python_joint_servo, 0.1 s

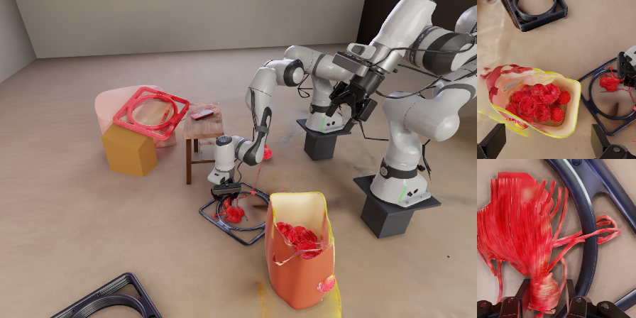R joints 21 71 8 -76 -14 147 -52, 611 8 17, 0 0 -100, 100 -7 0, 41. L joints 6 -63 7 -161 1 125 7, 346 374 581, 46 -2 -89, 4 -100 4, 88. Camera 792 1033 935, -19 -82 -54, -97 23 0
right.servo_j([0.366, 1.245, 0.133, -1.333, -0.239, 2.559, -0.899])
right.gripper.move(0.041)
left.servo_j([0.106, -1.096, 0.120, -2.813, 0.010, 2.186, 0.118])
left.gripper.move(0.088)

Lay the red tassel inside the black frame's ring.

right.servo_j([0.334, 1.017, 0.145, -1.604, -0.239, 2.595, -0.892])
right.gripper.move(0.045)
